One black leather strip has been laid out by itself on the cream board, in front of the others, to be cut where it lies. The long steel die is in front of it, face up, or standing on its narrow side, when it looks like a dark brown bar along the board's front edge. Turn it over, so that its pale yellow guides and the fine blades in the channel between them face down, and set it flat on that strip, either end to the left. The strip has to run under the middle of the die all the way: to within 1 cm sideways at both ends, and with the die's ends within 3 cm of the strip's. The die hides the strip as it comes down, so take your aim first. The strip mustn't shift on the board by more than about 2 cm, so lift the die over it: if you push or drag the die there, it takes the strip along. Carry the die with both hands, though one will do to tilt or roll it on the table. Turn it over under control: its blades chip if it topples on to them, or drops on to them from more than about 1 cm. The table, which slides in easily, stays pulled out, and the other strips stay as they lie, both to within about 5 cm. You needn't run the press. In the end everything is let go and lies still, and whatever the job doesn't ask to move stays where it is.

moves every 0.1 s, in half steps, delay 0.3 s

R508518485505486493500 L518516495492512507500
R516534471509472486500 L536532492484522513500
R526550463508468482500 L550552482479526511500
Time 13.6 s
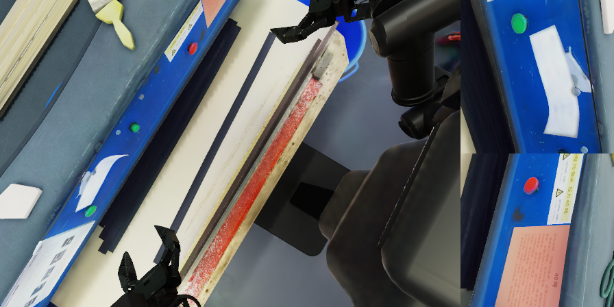C587 R520646349421558520524500597095e619637282 L439649208445559559573500568095e547636150

R528552464510468481500 L551554481479526511500e560438429
R528552464510468481500e570456528 L551554481479526511500e549432426
R527550462508468482500e564454534 L552554479477526512500
R529550466510468481500 L551552481477526512500
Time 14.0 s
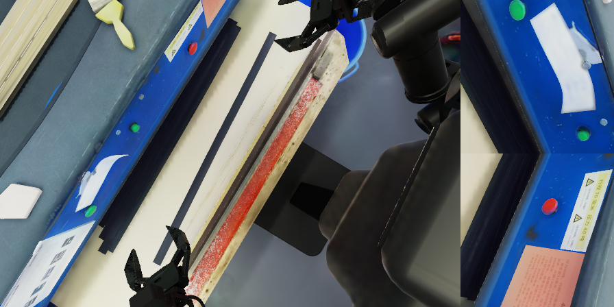C587 R523652344423563510506492599095e628633284 L445654208448559562582514555095e556630143

R527550462510468481500 L551552486479526511500
R526550463510468481500 L551552486479528511500e512438450
R526550463510466481500 L551552484479528511500e506438452
R527548465511466483500 L552550483479528511500
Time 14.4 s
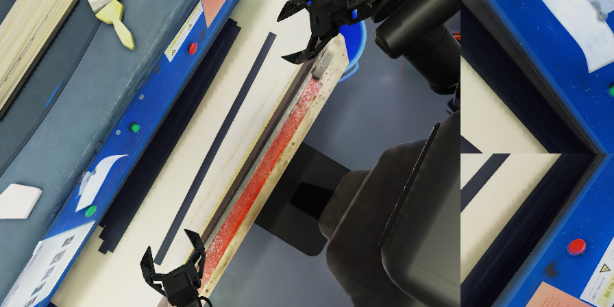C587 R527660336430571498481485597095e638625290 L454662205453563562588531536095e563618132

R527548465509468484500 L551548484482526512500
R527548462508468482500 L551548484480526513500
R526548463510466481500 L551550484479526511500
R526546463511466483500 L552548488479528511500
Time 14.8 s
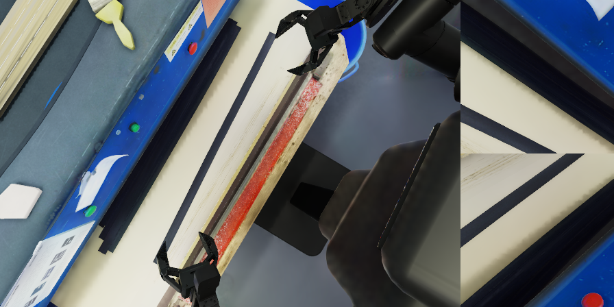C587 R531669329440579488457480588095e644618297 L463670203458566562588545512095e565607124

R527546465511466483500 L550546487480528513500
R525542466509470484500 L548542488483524511500
R519536472509474486500 L542536489486520508500
R514526479506478490500 L534530491488516507500
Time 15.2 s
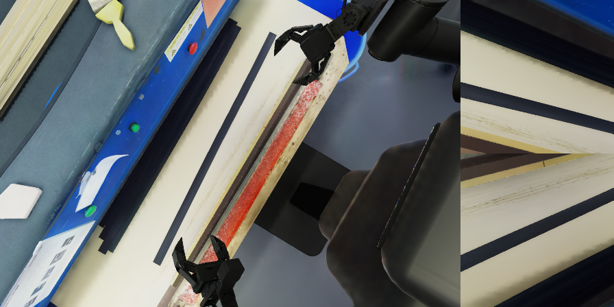C587 R536678322453587482435481574095e645612305 L472679200462571559583555488095e565601119

R508514489503488494500 L519518494493510504500
R506512494503492494500 L518514495495508503500
R507514492503490494500 L515514494494508506500
R506514490504490495500 L518516495495508503500
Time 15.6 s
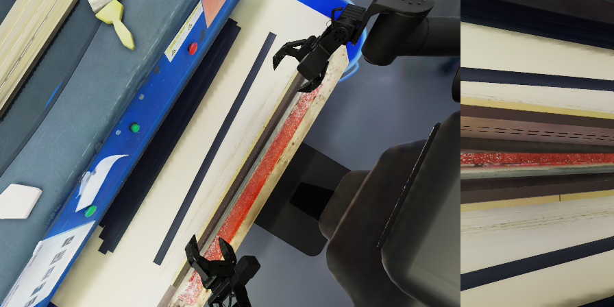C587 R539684317464591480422483561095e644609312 L478685198464574557576559472095e564597117

R505512493503492496500 L514514497496506500500
R505510493503492496500 L512512496495506503500
R504508495503494496500 L512510496495506503500
R503508494503494496500 L514510497496506502500
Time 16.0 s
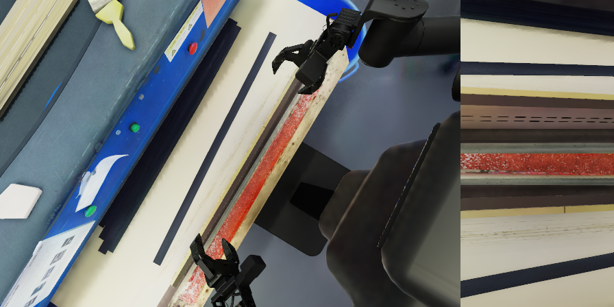C587 R540687315469593480418485555095e643608315 L481687198465575557572560466095e563595116

R504508495503494496500 L512510498496506502500
R504506498 L510508497
L506504499
L504504498
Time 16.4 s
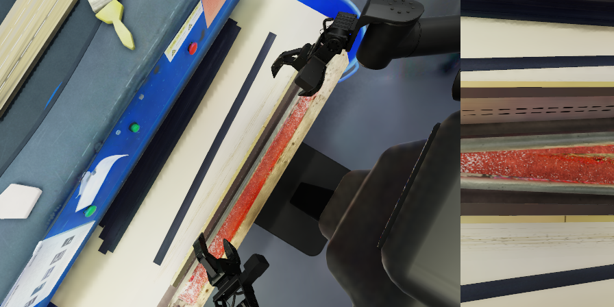C587 R541688313472594480415486551095e642608317 L482689197465576556569561461095e563595116

L504502498
hold
hold
hold
hold
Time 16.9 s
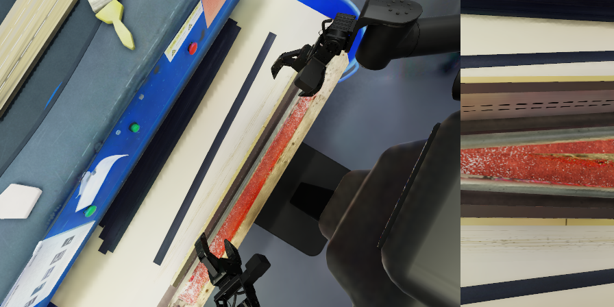C587 R541689313473594480415486550095e642607317 L483690197466576555569560460095e563595115

R513520500496498493460 L493504504503500505500
R525538500492498486460 L487508509505500509500
R519528501495500491461 L492506507503500505500
R506524499494500494477 L490512507503498505500
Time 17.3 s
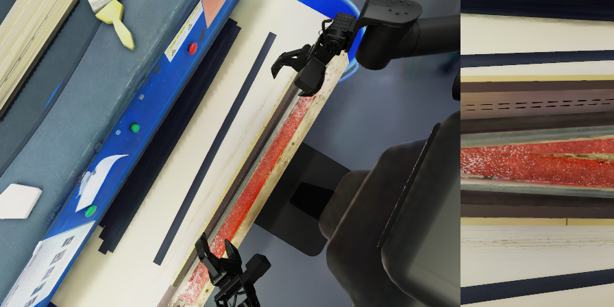C587 R542690313474594479414487550093e641608317 L483690197465575556568561460095e563595115

R506530494493500490492 L489518508504498507500
R504530495494500489500 L489520508506498506500
R497520495 L489518506506500506500
R494514497 L491518505
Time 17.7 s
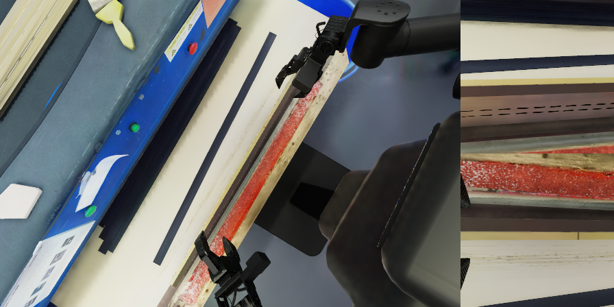C587 R546696313481595475413496550053e639609319 L481692198462572557565565461095e562597116

R496510497 L493516504502500504500
R496508497 L494512506
R498508496 L496512505
R498508496 L496510505502500504500
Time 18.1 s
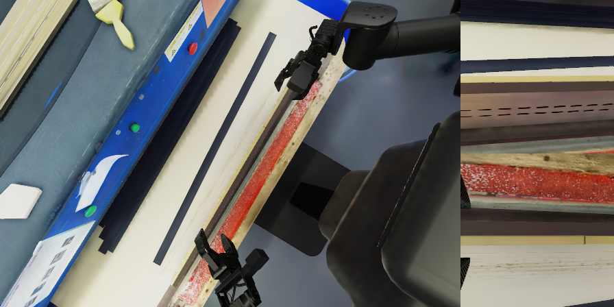C587 R546700312485595473413500550052e636611319 L480695199459569559563568463095e561600117

R498508496 L493510504
R496508497 L496512502
R496504497 L496504505
L497500504
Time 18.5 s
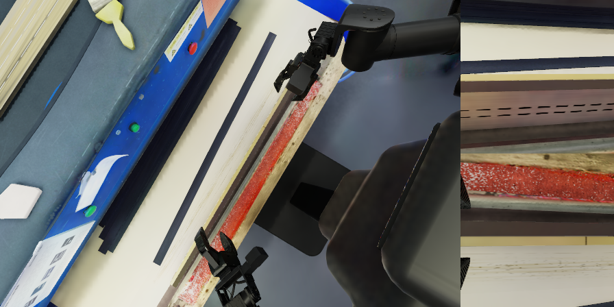C587 R546702312485595473413500550052e636612319 L479698200458568560562570464095e561602118

hold
hold
hold
hold
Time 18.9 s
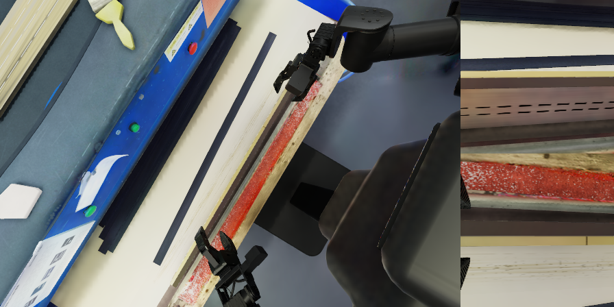C587 R546703312485595473413500550052e636612319 L479699200458568560562570464095e560603118

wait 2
R500500500500500500460
R500500500500500500460
R500500500500500500460
R500500500500500500474
